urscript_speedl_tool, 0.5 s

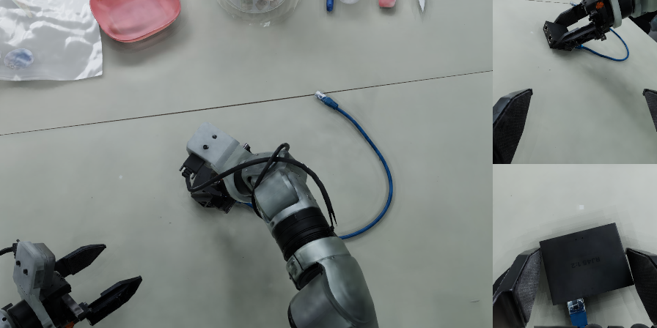R -57 732 319, -54 77 33, 54 2 84, 64. L -167 667 171, 73 27 63, 67 -46 -58, 85. Camera 746, 0 91 42, 100 0 0

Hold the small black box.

speedl(in_tool([0.034, -0.011, -0.047, -0.11, 0.22, 0.23]), a=5) # right
rq_move(185) # right
speedl(in_tool([0.007, 0.004, 0.023, -0.02, 0.06, -0.10]), a=5) # left
rq_move(163) # left
